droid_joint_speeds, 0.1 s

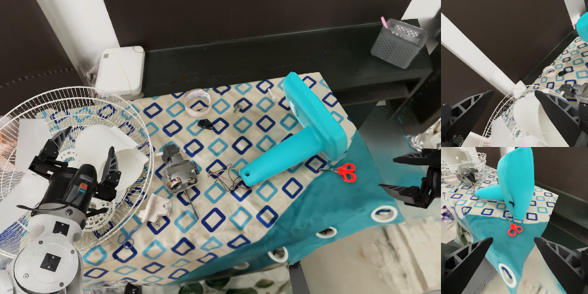R joints -43 23 1 -101 65 -11 37, 290 -450 108, 57 44 -70, 62 -79 1, 82. L joints 102 -70 -95 -136 26 30 -35, 461 183 247, 93 -27 -24, -36 -68 -64, 82. Camera 104 12 778, 47 -12 -87, -25 -97 0

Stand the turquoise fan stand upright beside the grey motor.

[-0.20, 0.08, 0.04, -0.03, 0.13, -0.18, -0.06, 0.00, -0.23, 0.38, 0.87, 0.14, 0.67, -0.44, 0.17, 0.00]
